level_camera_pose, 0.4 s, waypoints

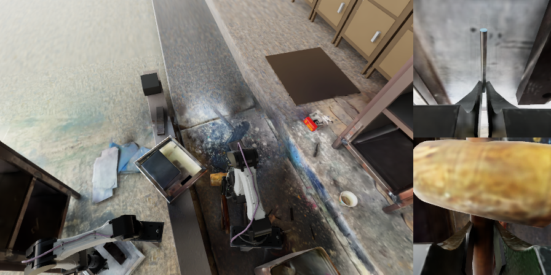R 97 1175 433, -34 75 57, 94 30 16, 23. L -538 1336 56, -3 100 4, 62 -2 79, 5. Camera 1362, 0 83 56, 100 0 0
R524794358466575557594530516023 L365834264497600504562498579005

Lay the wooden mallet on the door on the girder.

R533787362464578551593531518000 L365837264497600504562499578022
